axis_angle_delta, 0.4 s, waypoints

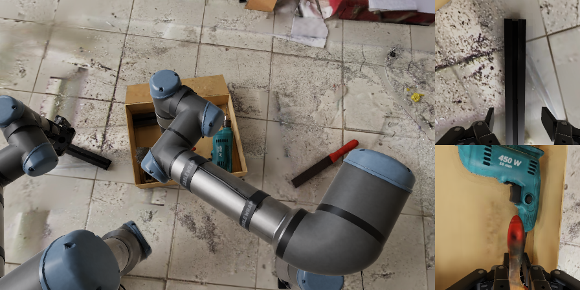R 382 74 126, -29 -3 -96, -95 -12 29, 21. L 404 452 95, 0 0 -100, -92 39 0, 65. Camera 151 2 1069, 25 -6 -97, -1 -100 6

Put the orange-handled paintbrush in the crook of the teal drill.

right position: 0.1 0.3 -4.4; rotation: -0.62 0.64 0.45 0.1; gripper: 0.0
left gripper: 6.5
